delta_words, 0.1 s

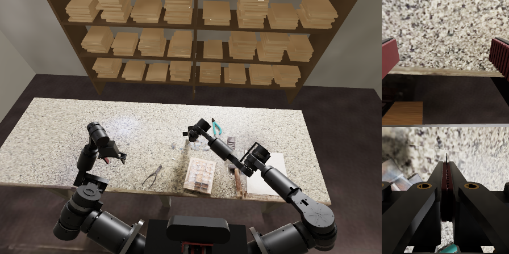R 1 1197 755, -6 83 55, -9 -55 83, 0. L -435 1098 484, -2 100 -3, 100 2 -3, 86. Camera 1249, 0 83 56, 100 0 0

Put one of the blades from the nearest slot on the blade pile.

R left 1 down 2 tipaway 0 close 1
